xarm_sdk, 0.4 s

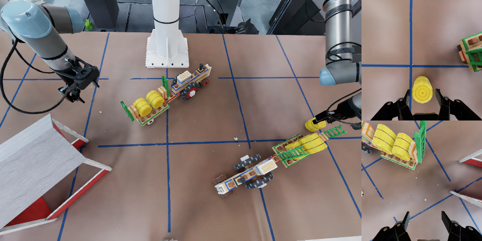R 423 -320 170, -1 0 -100, 86 -51 0, 84. L 540 743 66, 0 0 -100, 0 -100 0, 73. Camera 803 5 700, -42 7 -90, 6 100 5
right.set_servo_cartesian([423.1, -319.6, 170.1, -179.7, 0.2, 59.3])
right.set_gripper_position(813)
left.set_servo_cartesian([539.9, 743.3, 65.5, -179.9, 0.3, 0.2])
left.set_gripper_position(709)

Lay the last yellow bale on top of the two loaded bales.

right.set_servo_cartesian([422.9, -319.5, 170.0, -179.7, 0.3, 59.3])
right.set_gripper_position(819)
left.set_servo_cartesian([537.7, 743.8, 29.9, -180.1, 0.4, 0.2])
left.set_gripper_position(634)
